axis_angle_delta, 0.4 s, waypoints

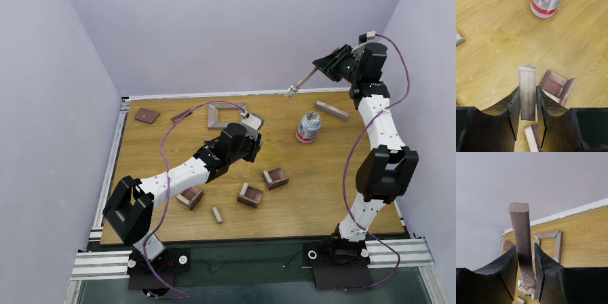R 554 -271 362, 91 37 -17, 12 -64 -76, 17. L 330 -49 204, 64 -64 -42, -66 -74 11, 17. Camera -171 49 970, 53 0 -85, -4 -100 -2

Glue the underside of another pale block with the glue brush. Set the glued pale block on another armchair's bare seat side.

right position: -2.1 -3.0 0.4; rotation: -0.89 -0.31 -0.32 26.5; gripper: 0.0
left position: -3.4 -0.4 -4.1; rotation: 0.64 0.64 0.42 21.8; gripper: 0.0
